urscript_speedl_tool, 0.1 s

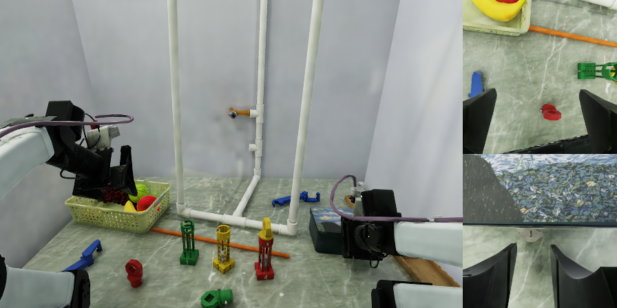R 327 483 548, 9 63 77, 99 0 -12, 33. L -284 307 555, 24 66 71, 97 -21 -13, 89. Camera 520, 0 35 94, 100 0 0

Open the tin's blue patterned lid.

speedl(in_tool([-0.002, 0.002, 0.005, 0.01, 0.24, 0.02]), a=5) # right
rq_move(161) # right
speedl(in_tool([0.000, 0.000, 0.000, 0.00, 0.00, 0.00]), a=5) # left
rq_move(0) # left
